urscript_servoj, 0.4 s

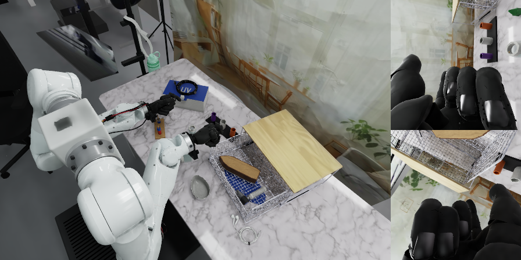R joints -98 -82 50 -115 -134 32 38, 432 -71 219, 61 16 -77, -77 33 -54, 37, tips -3 -121 194, 16 -157 193, 11 -119 114, 15 -111 103, 21 -115 96. L joints 123 -87 -93 -124 -5 12 3, 405 181 241, 67 -69 29, 68 39 -62, 49, tips -42 126 204, -31 178 204, -11 118 119, -7 114 105, 2 117 92. Camera 42 -428 964, 37 47 -80, 79 -61 0
servoj([-1.7191, -1.4311, 0.8748, -2.0076, -2.3373, 0.5587, 0.6695]) # right
rq_move(153) # right
set_thumb([-0.003, -0.121, 0.194]) # right
set_index([0.016, -0.157, 0.193]) # right
set_middle([0.011, -0.119, 0.114]) # right
set_ring([0.015, -0.111, 0.103]) # right
set_little([0.021, -0.115, 0.096]) # right
servoj([2.1484, -1.5140, -1.6146, -2.1598, -0.0890, 0.2108, 0.0495]) # left
rq_move(117) # left
set_thumb([-0.042, 0.126, 0.204]) # left
set_index([-0.031, 0.178, 0.204]) # left
set_middle([-0.011, 0.118, 0.119]) # left
set_ring([-0.007, 0.114, 0.105]) # left
set_little([0.002, 0.117, 0.092]) # left

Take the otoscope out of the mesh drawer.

servoj([-1.7352, -1.4351, 0.9804, -2.0539, -2.3093, 0.5262, 0.7889]) # right
rq_move(144) # right
rq_move(121) # left
set_index([-0.031, 0.179, 0.204]) # left
